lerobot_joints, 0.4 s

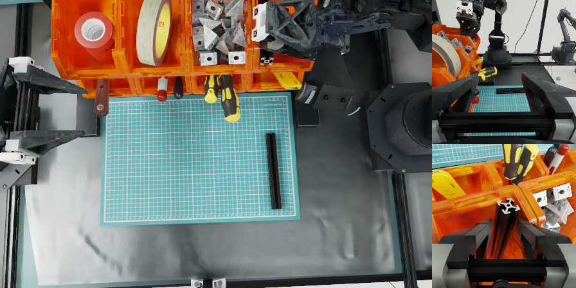R joints -14 -19 21 -3 58 -101, 98 -123 276, 17 47 -87, 0 88 48, 29. L joints -2 -53 68 -3 -14 1, -11 178 312, -4 -100 1, -100 4 2, 56. Camera -158 -29 810, 18 0 -98, -4 -100 -1
{"right_j1.pos": -14.4, "right_j2.pos": -19.0, "right_j3.pos": 21.2, "right_j4.pos": -2.6, "right_j5.pos": 57.6, "right_j6.pos": -100.7, "right_grip.pos": 52, "left_j1.pos": -2.2, "left_j2.pos": -53.2, "left_j3.pos": 67.7, "left_j4.pos": -2.5, "left_j5.pos": -14.3, "left_j6.pos": 0.9, "left_grip.pos": 100}

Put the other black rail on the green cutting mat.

{"right_j1.pos": -16.1, "right_j2.pos": -15.2, "right_j3.pos": 16.6, "right_j4.pos": 0.3, "right_j5.pos": 66.0, "right_j6.pos": -106.9, "right_grip.pos": 53, "left_j1.pos": -2.2, "left_j2.pos": -53.2, "left_j3.pos": 67.7, "left_j4.pos": -2.5, "left_j5.pos": -14.3, "left_j6.pos": 0.9, "left_grip.pos": 100}
